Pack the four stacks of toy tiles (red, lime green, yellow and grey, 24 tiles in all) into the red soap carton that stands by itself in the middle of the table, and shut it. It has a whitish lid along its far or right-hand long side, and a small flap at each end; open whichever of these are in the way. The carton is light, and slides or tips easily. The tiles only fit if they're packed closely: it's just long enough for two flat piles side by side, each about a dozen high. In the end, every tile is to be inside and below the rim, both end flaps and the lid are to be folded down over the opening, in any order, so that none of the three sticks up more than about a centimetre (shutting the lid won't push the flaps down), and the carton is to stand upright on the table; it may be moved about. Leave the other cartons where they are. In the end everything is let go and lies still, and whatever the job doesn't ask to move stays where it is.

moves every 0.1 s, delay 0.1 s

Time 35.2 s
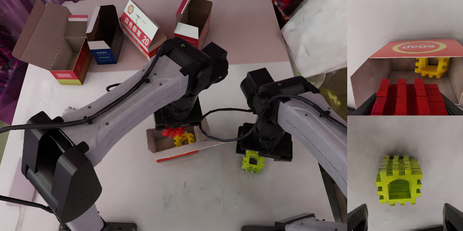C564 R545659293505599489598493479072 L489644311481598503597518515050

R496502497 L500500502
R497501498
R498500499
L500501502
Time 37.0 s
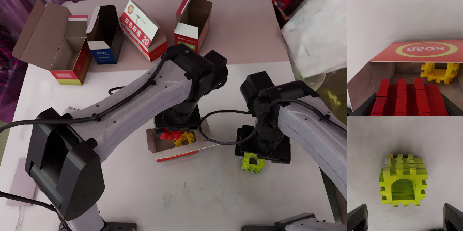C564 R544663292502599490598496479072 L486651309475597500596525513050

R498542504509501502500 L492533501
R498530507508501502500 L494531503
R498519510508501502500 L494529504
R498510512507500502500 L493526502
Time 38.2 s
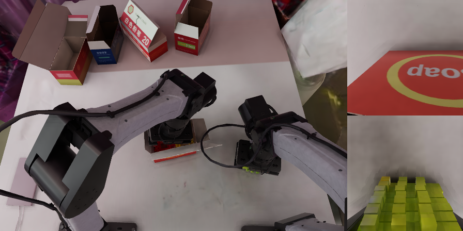C564 R543676291500600499598500479057 L482665308473596498596527511053

R501504501500501499492 L494504499
R501504500499500499492 L491504496497500502500
R501504500499500500492 L489503494496500503500
R501504500499500500495 L489497494495500503500
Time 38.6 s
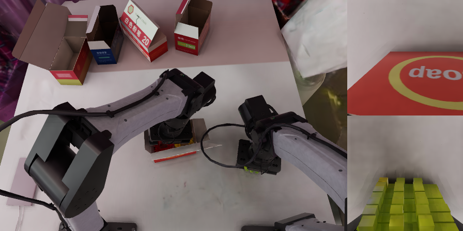C564 R544676292500600499598500479051 L482665308473596498596527511054

R501504500499500500495 L489491494495500503500
R502496495495500499506 L490484493494500503500
R504489491492500498500 L492480493494500503500
R504473494493498497500 L500469494495501498504
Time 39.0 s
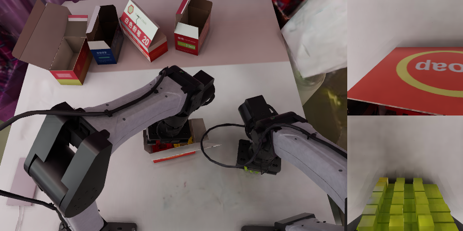C564 R544676291500600497598499479051 L480661308471596496595530510054

R504458500496496497500 L507461496496502493500
R504443519499494497500 L512451501499505485500
R505435532500493496500 L513445504502507479500
R501435544501493494500 L493459508502511480500
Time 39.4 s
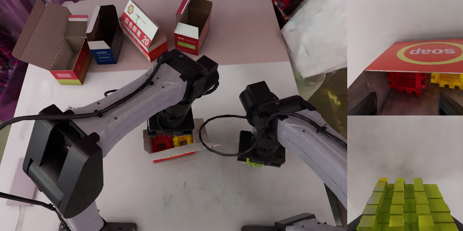C564 R542660297500600500598500483051 L484649310479598498598521508057

R498440546500494492500 L476476512501515483500
R477454535499492491500 L452500516498518489505
R458463526500490491500 L439517520496520492505
R439479507499489491500 L433524523497521493506
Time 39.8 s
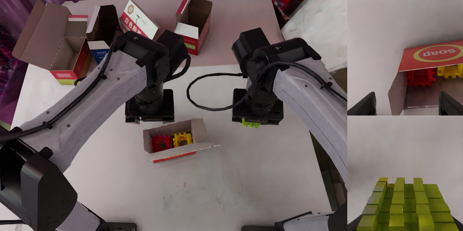C564 R533642314504600506600497492051 L470645315490599498599510499061

R434490497499492490500 L434524527499523492500
R433499492500494490500 L435522529501524491500
R432502494501494490500 L436522530501525491500
R439505500504496491500 L435525530500524492505
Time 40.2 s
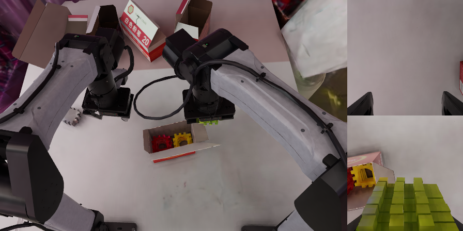C564 R507640311509599507599491508051 L444652323493600495599506487065

R446508504505498492500 L435530528499524492505
R463513507505500492500 L437527530500521491506
R473517509504501491500 L438522534503519491500
R489513509503502492500 L450516532505515493500
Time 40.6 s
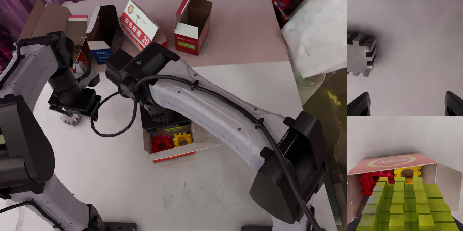C564 R490643310513599511598486513051 L420662330497599489596500474072

R498508509503502494500 L463513526505512494500
R504502507503502496500 L483507517505509495500
R504499507503502496500 L496503512504507495500
R504500506502501497500 L502501508504504495500
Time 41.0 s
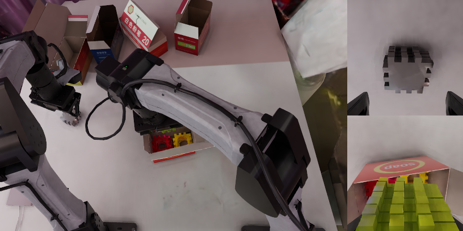C564 R488645311515598512598483512051 L410665334498599490594499466072

R504500506502501497500 L504500507504503495500
R503500506502501497500 L504501506503502495500
R503500506502501497500 L504501505503501496500
R503500506502501497500 L504501505503501496500
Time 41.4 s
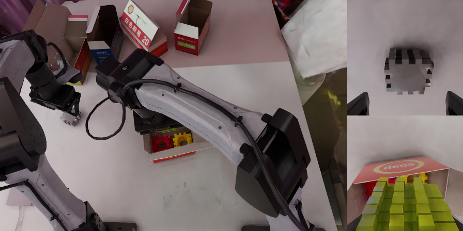C564 R488645311515598512598483512051 L410665335498600490594498465072

R503500506502501497500 L504502504503501496500
R503500506502501497500 L504502505503501496500
R503500505501501497500 L504502504503501496500
R502501504 L504502504503501496500
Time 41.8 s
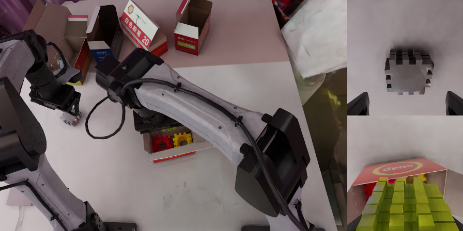C564 R489645312516598513598482512051 L410665335498600490594498465072

R502502502 L504502504503501496500
R502502501 L504502504503501496500
R502502500 L504502504503501496500
R501502501 L503502504503501496500
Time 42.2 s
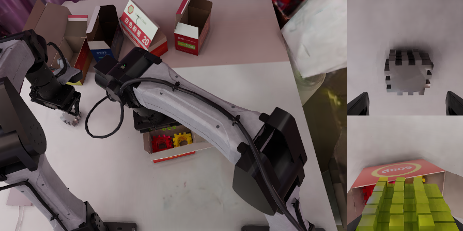C564 R489645312518598513598481511051 L411665335499600491593498464072

R501502501 L502501502502500497500
R501502501
R501502501
R501502501
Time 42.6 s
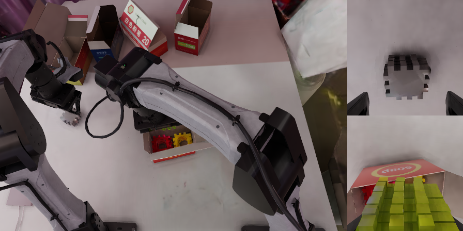C564 R489645312518598513597481511051 L411665336501600493593497463072

hold
hold
hold
hold
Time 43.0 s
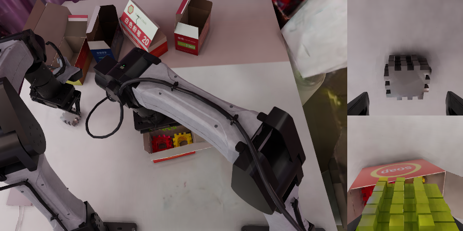C564 R489645312518597513597480511051 L411665336502600493593496464072

hold
hold
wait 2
R508511492497501497500 L499513503503501501500
R515521486494502493500 L498526507506501502500
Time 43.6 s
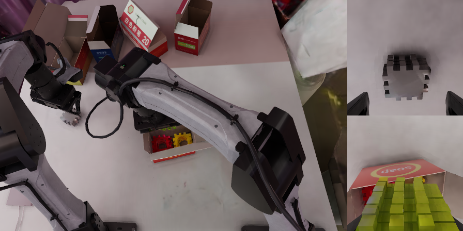C564 R489645312518597513597480511051 L411666336502600493593496464072

R519530484493502491500 L499530504506501502500
R518531487494502492500 L498525506506501502500
R514530493496502495500 L497516509506500502500
R512529497498502497500 L497510510506500502500
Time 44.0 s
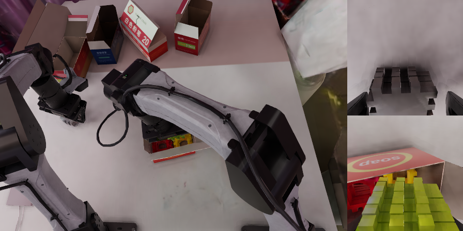C564 R495654307528596505595471512051 L412675334501600495593497463072

R510526499499501498500 L498508506504500501500
R510523500499501499500 L500508502
R508515500 L500506501501500501495
R506510501499500500500 L500506500501500500495
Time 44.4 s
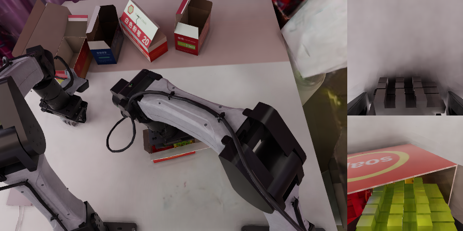C564 R498661306531595503594469511051 L411676335500600498593499463071

R505505501499500500514 L501506500500500500492
R505503500 L502505499500500499492
R505503499499500499496 L502505499499500499492
R505503499499499499492 L502505498499500499492
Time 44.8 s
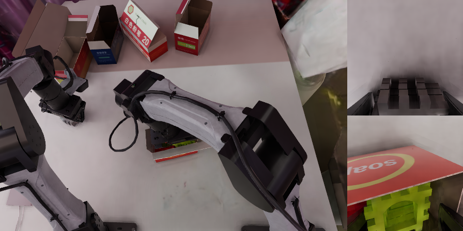C564 R498661307531595503595469510058 L411676336500600499593500463060

R506503499498499499495 L502505498499500500492
R506503498 L502505498499500500492
R509502496497499497500 L502506497499500500492
R511501493496499496500 L502505497498500500492
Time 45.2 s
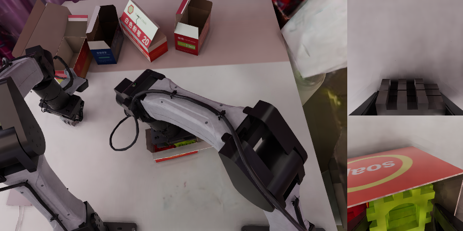C564 R499661307531595503595469510054 L411676336500600499593500463051

R511493493496499496500 L502505497498500500495
R510485494496500496500 L502505497498501500495
R505479499497499498500 L502498495496500499506
R501475503499499500500 L503491492494499499500
